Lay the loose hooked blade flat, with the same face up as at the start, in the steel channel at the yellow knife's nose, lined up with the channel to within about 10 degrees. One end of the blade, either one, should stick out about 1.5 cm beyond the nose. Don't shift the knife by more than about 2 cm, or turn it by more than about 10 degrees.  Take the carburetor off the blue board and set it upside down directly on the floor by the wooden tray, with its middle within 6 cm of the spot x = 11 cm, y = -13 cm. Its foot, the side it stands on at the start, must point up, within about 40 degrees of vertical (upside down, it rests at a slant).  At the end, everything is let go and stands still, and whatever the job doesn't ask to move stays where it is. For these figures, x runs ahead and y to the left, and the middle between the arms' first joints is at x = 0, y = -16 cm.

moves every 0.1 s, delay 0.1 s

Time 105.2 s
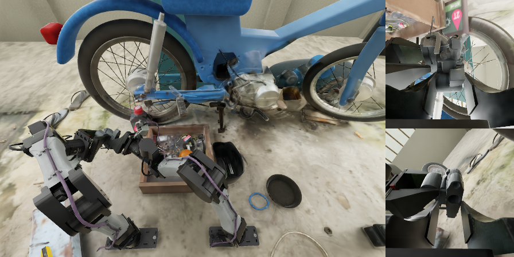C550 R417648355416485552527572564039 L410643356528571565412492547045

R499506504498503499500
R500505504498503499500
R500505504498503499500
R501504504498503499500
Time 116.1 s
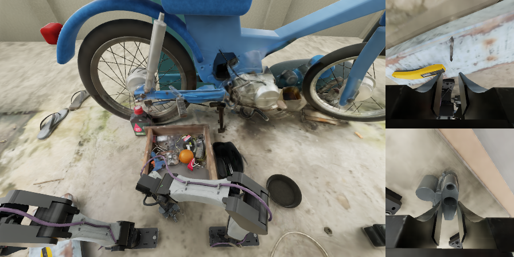C550 R483692303486596525566490575026 L367671263497600498483502599029

R501501499500500499518 L497526501500500497500
R500497500500500501510 L493531501500499498500
R498495501501500502510 L490529501
R498495501 L488524501500500502500
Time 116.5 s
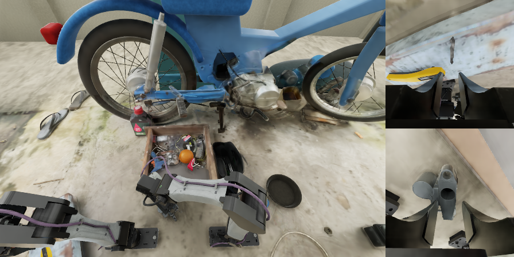C550 R483693303488596525566489574044 L370679264505600498483502599029

R499491500 L486518501500500504500
R499487499 L486516501500499504500
R500479497 L488514501500499503500
R499470496 L489513501
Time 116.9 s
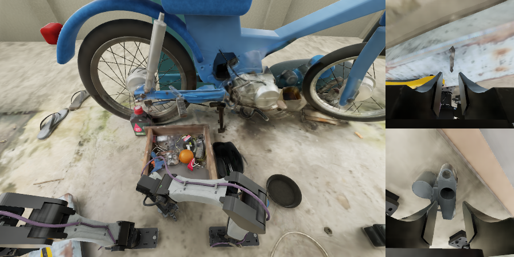C550 R484692302490597524566489574046 L369684264505600498483502599029

R498459495501500503500 L490511501
R497456495501500503500 L491510501
R500464496 L491509501
R503470495 L490508501
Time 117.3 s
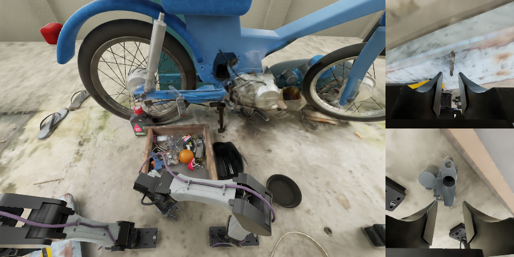C550 R483683301487596524566490574046 L369685264505600498483502599029

R504473495 L490507501
R502473496 L491507501
R500474497 L491507501
R500476498502500503500 L491507501
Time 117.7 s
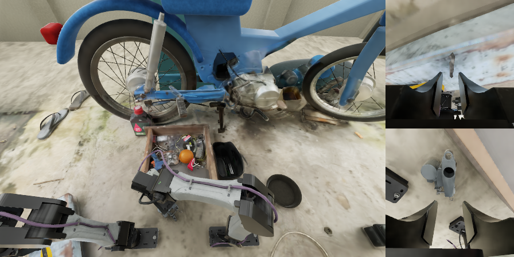C550 R484679300489597524566489574046 L368686264505600498483502599029

R500478498502500502500 L492507501
R500478498502500503500 L495505501
R499478499502500503500 L497504501
R499479499501500503500 L497504501
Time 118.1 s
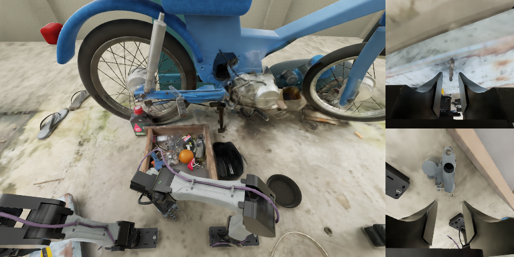C550 R485676299490597524566489574046 L367687264504600498483502598029

R499480499501500503500 L497504501
R498483499501499503500 L498504501
R499485499501499503500 L498504501
R498486500502499503500 L498504501
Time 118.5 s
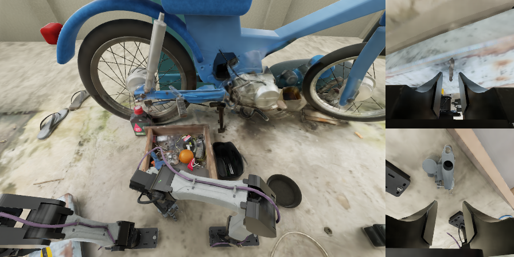C550 R485675299490597524566488574046 L367687264504600498483502598029

R497486500502499504500 L498504501
R497486500502499504500 L498504501
R497486501502500504500 L498504501
R497488501501500503500 L498504501
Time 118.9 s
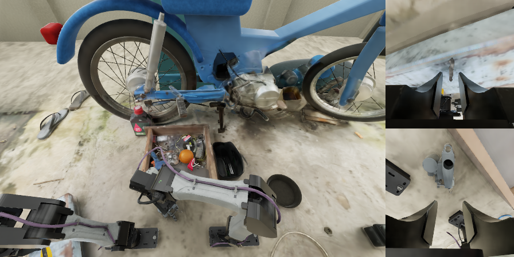C550 R485673299488596524566489575046 L367687264504600498483502598029

R498493501 L498504501
L498504501
L498504501
L498503501
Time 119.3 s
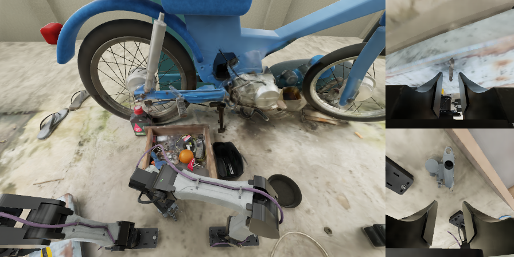C550 R484671299487596525566490574046 L367687264504600498483502598029

L498504501
L498504501
L498504501500500500472
L498504501500500500472
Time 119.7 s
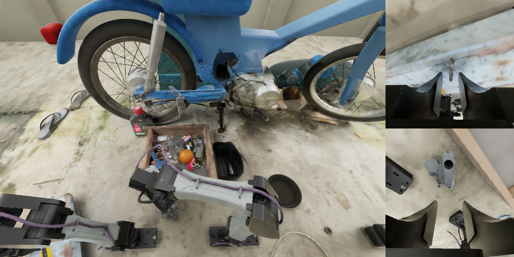C550 R484671299487596525566490574046 L367687264503600499482501598010

L498503500500501500487
L498504499499501500494
L499503499499501500494
L499503499499501500494
L498495498
L497487498499500502494
L496472496499502504494
L494458495499504507494
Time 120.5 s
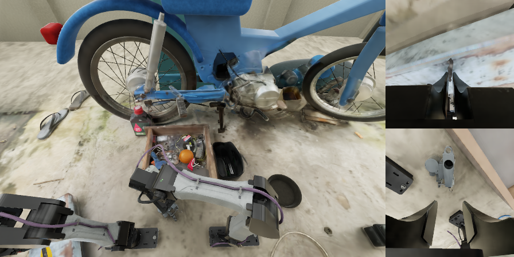C550 R484671299487596525566490574046 L367687264503600499482501598007

L498450492500511508494
L508448489501518507494
L517452486501523505494
L519455484502526505494
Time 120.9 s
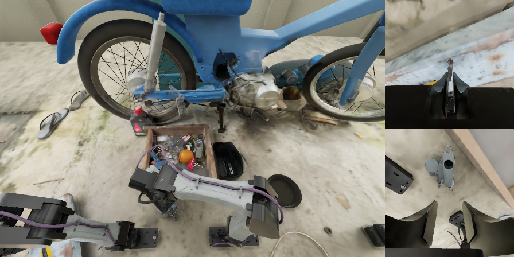C550 R484671299487596525566490574046 L365680261498600498494502600007

L518461486502527505494
L519467488502528504494
L520472492503529504494
L522475494503529503494
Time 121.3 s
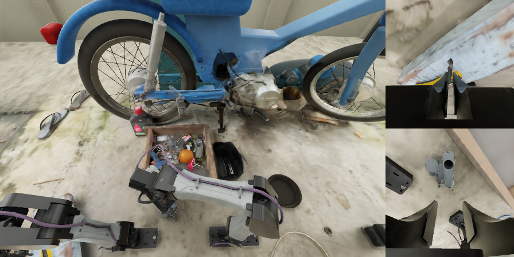C550 R484671299487596525566490574046 L367675256494600498518503598007

L522478495503529503494
L520478497504529504494
L519480499504529504494
L517481500504529505494
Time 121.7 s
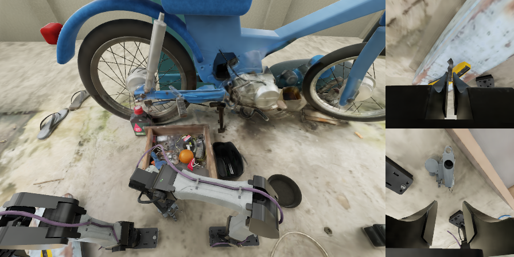C550 R484671299487596525566490574046 L372674254494600500542502591007

L516482502504529505494
L515483504504528506494
L511483504503521506494
L509484505503518506494
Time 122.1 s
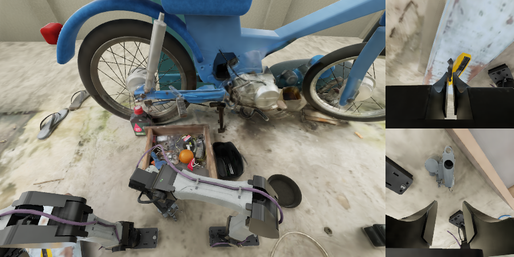C550 R484671299487596525566490574046 L376674254494600503563501578007

L506484506503517507494
L506485507504514507494
L505484507504512507494
L502484507504509507494
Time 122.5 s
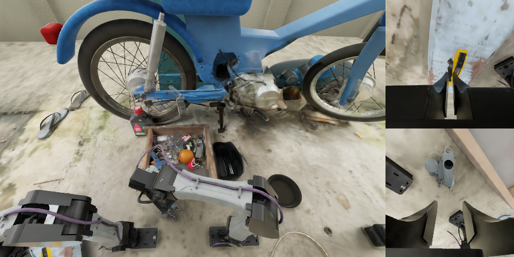C550 R484671299487596525566490574046 L378674254494600504572501569007

L501484506504506506494
L501484506503504506494
L502484506503503506494
L502484506503503506494
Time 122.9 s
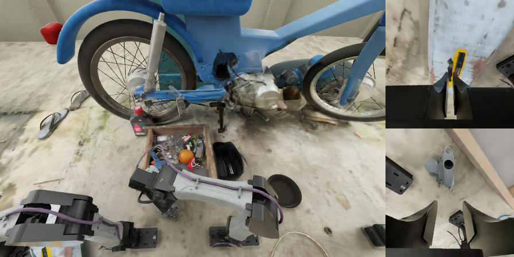C550 R484671299487596525566490574046 L377673254493600505574502567007

L502486505503502505494
L502491504502501502494
L503496502
L503499501
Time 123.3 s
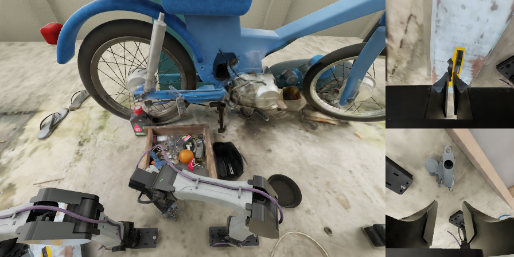C550 R484671299487596525566490574046 L377670255487599507575505566007

L503499500
L502499500
hold
hold
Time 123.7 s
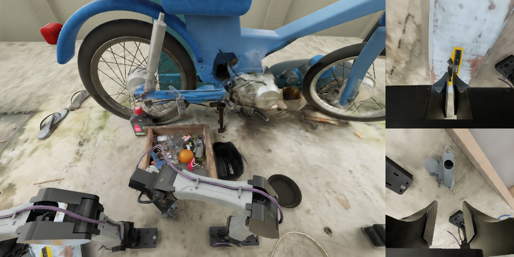C550 R484671299487596525566490574046 L378670256489599508575503565007

L499499499
L498499499
L498499499
L498499499
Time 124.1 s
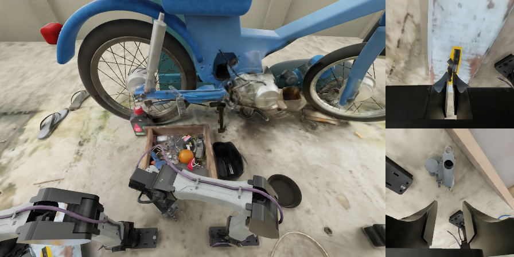C550 R484671299487596525566490574046 L378670256489599508575503565007

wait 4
L503503501500501499494
L505505504501502497494
L508509506501503496494
L509512507501504496494
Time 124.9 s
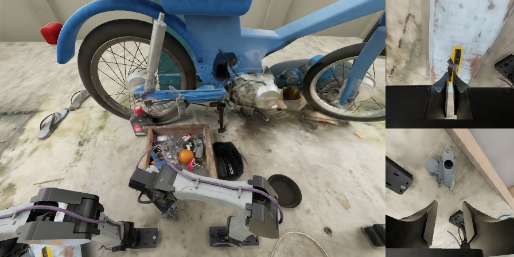C550 R484671299487596525566490574046 L378669256489599508575504565007

L510516507501504496494
L510519507501504495494
L506519506501504497494
L502517506501504499494
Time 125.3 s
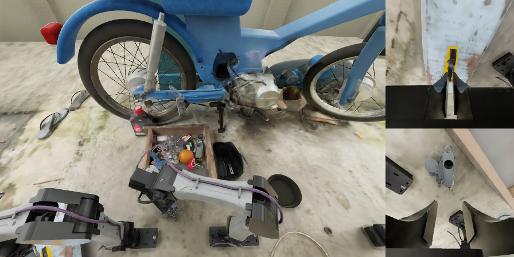C550 R484671299487596525566490574046 L381672256493599508576500565007

L500515505501504500494
L498514505500503500494
L497514505500503500494
L497516505500503500494
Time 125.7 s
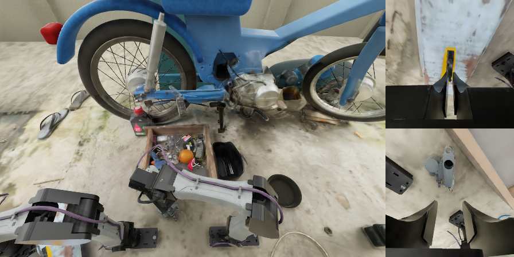C550 R484671299487596525566490574046 L381674256494599508576499565007

L498517504
L498516504
L498514504
L498513504
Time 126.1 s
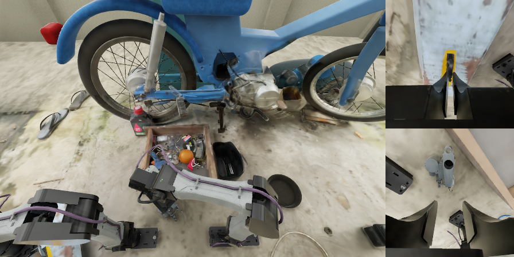C550 R484671299487596525566490574046 L381676256494599509576499565007

L498512504
L499512504
L499511504
L499511504
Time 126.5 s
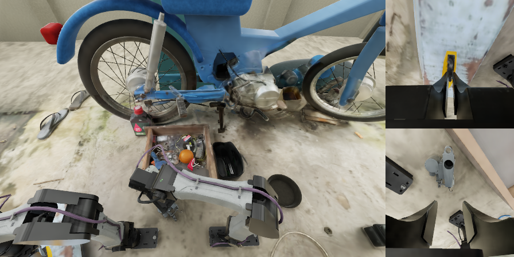C550 R484671299487596525566490574046 L381677256494599508576499565007

L499510504
L499510504
L499508503
L498505502
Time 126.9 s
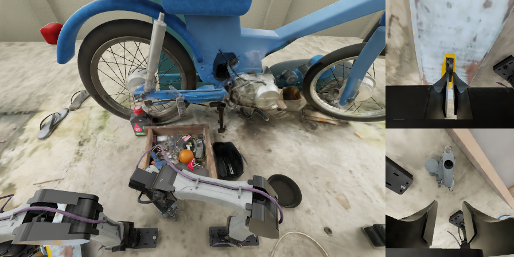C550 R484671299487596525566490574046 L381679257495599509577498564007

L498502501
hold
hold
hold
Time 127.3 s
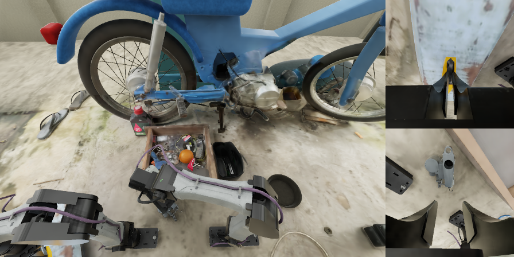C550 R484671299487596525566490574046 L381679257494599509578499563007

hold
L502499500
L502499500
L502499500
L502499500
L502499500
L502499500
L502499500
L502499500
L501499500
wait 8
L501499500501500500507
hold
hold
hold
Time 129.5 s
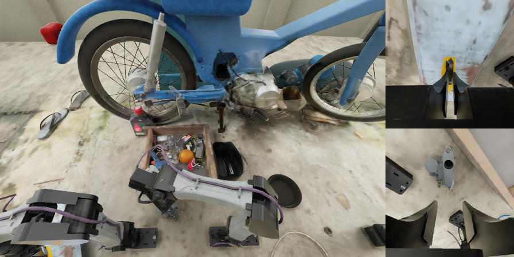C550 R484671299487596525566490574046 L381679258495599509578498562007

hold
L499499501500500500509
hold
hold
hold
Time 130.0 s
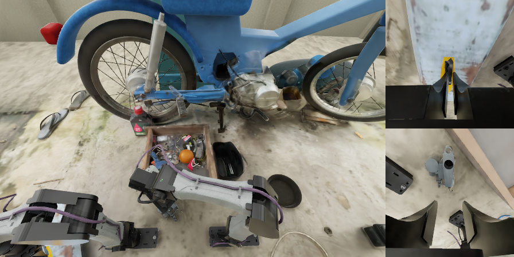C550 R484671299487596525566490574046 L381679258495599509578498562007

hold
L499499499500500500514
hold
L499499500500500500496
L498499500500500501488
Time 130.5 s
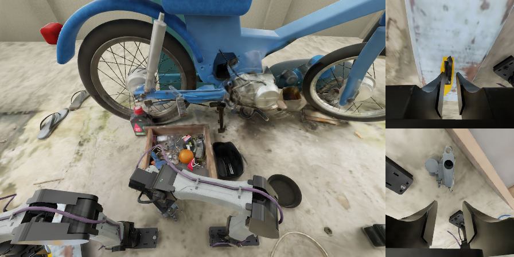C550 R484671299487596525566490574046 L381679258496599509578498562015

L498499500500500501493
L498499499
L498499500
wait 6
L499496500500500500505
L499492500500500500505
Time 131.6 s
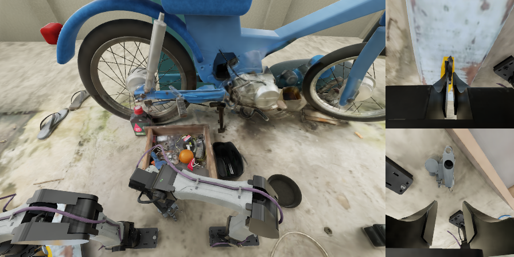C550 R484671299487596525566490574046 L381678258494599509578499562009

L499483500500500502510
L501478500499500502507
L504472500499500503500
L505466500499500505500
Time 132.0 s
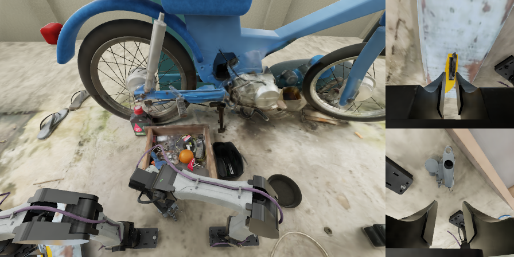C550 R484671299487596525566490574046 L379673258491599509578501562017

L507469500499500504500
L508475500499500503500
L508485501
L508491500
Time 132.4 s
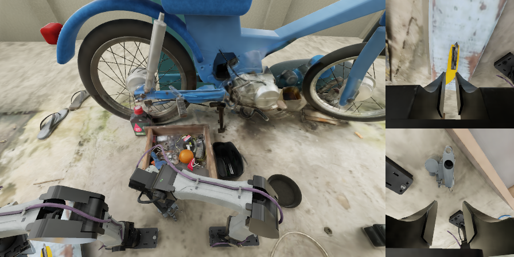C550 R484671299487596525566490574046 L379665258485599508578506562017

L506495500
L505496500
L504497500
L503497499
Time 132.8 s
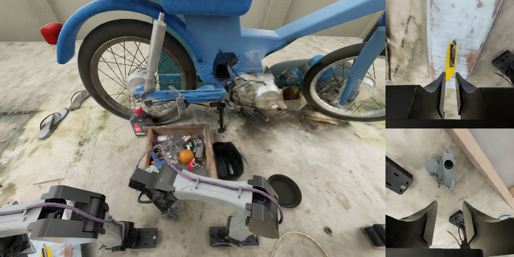C550 R484671299487596525566490574046 L380664258487599508578505562017

L503497499
L502497499
L502497499
L501498499
hold
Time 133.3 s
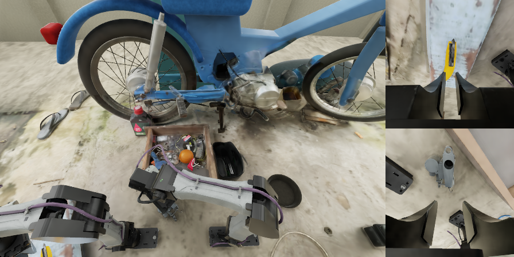C550 R484671299487596525566490574046 L380663258486599508578506562017

hold
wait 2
L496506505499499499507
L491511510498499497507
L488519514498499495500
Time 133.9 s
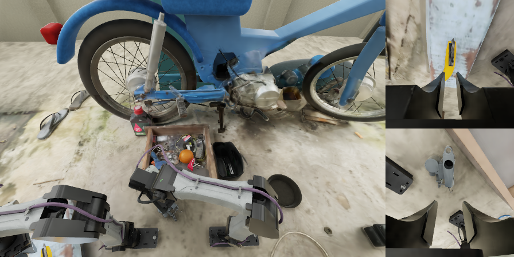C550 R484671299487596525566490574046 L380663259487599508579506561024

L485526515497497493500
L485531511497496493500
L485530508496496495500
L487526505497496497500
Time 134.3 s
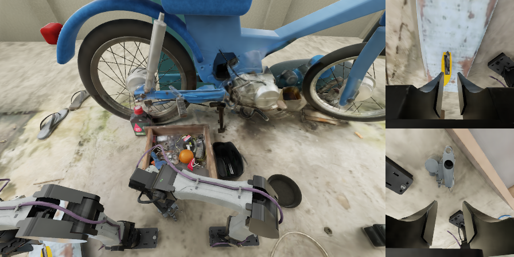C550 R484671299487596525566490574046 L378669264494600507580500561024

L491526502497496497500
L494526500498496497500
L497525499498497497500
L499525500499498496500
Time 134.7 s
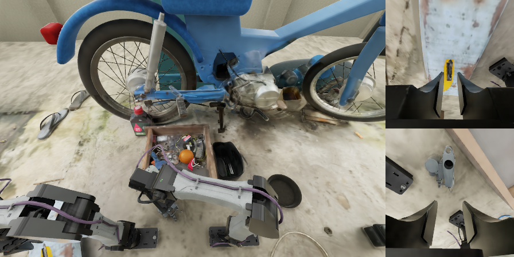C550 R484671299487596525566490574046 L376672264494600506579501562024

L499525500499498496500
L499524500499498496500
L500524500499498496500
L500523500499498496500
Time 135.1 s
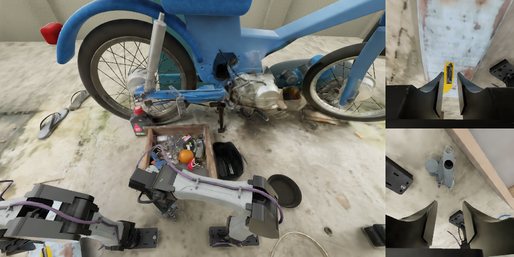C550 R484671299487596525566490574046 L376674264495600506579500562024

L500522500499498496500
L500522500499498496500
L501521500499498496500
L501520500499498496500
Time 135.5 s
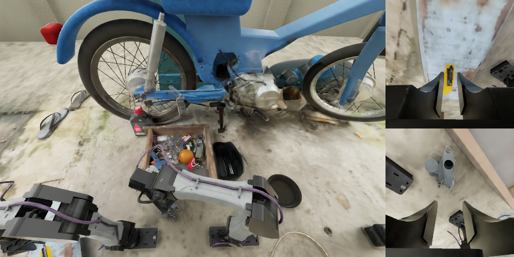C550 R484671299487596525566490574046 L375676264495600506579500562024

L501519500499498496500
L501518500499498496500
L501518500499498496500
L502518500499498496500
L502515500499498497500
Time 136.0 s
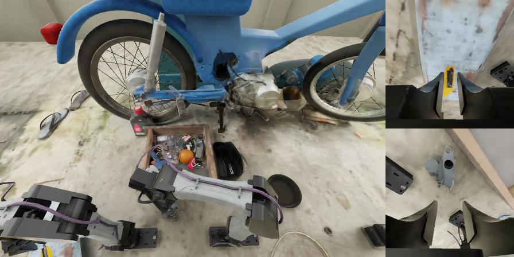C550 R484671299487596525566490574046 L376678264498600506578498563024

L500508500
L499502500
hold
hold
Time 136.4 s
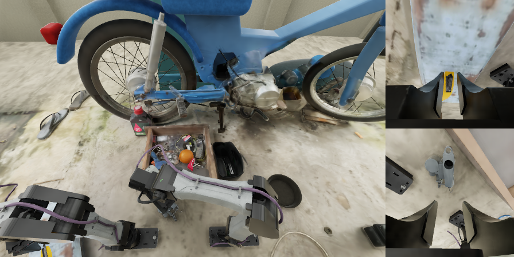C550 R484671299487596525566490574046 L376680264498600505577498564024

hold
hold
L501500500500501499489
L501500500500501500490
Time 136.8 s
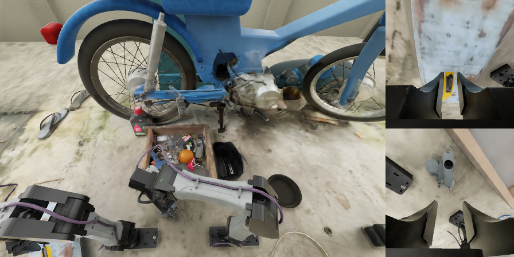C550 R484671299487596525566490574046 L376681264498600505577498564020

L501500500500500500493
hold
hold
hold
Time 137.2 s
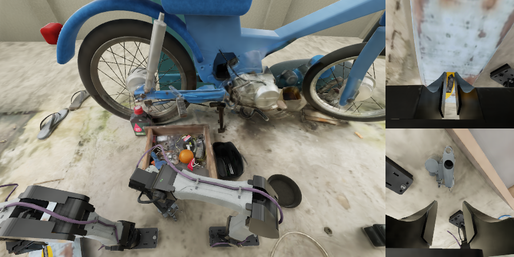C550 R484671299487596525566490574046 L376681264498600505577498564014

L500499500500500500493
L500499500500500500493
L500499500500500500495
L500499500500500500495
L500499500500500500495
hold
